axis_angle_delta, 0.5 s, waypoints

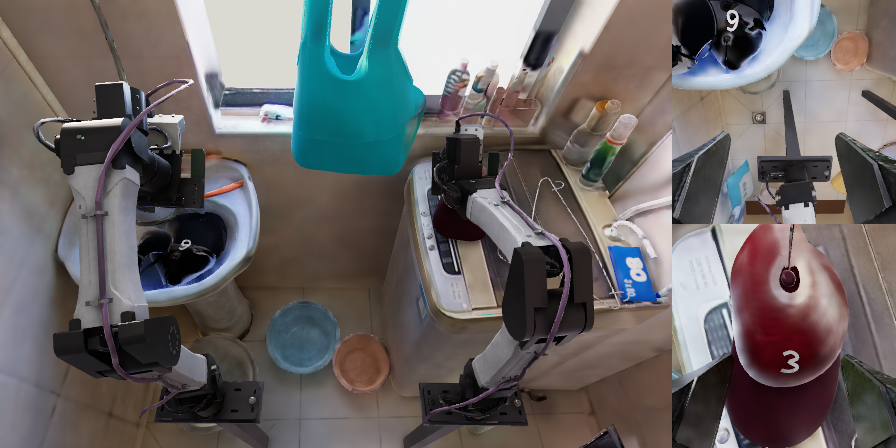R 457 -292 952, 76 -37 -53, -27 -93 27, 87. L 273 309 1093, 48 0 -88, -1 -100 0, 87. Camera -160 24 1664, 57 -1 -82, 1 -100 1

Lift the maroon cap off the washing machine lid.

right position: 2.0 -1.1 -1.0; rotation: 0.46 -0.50 -0.74 2.1
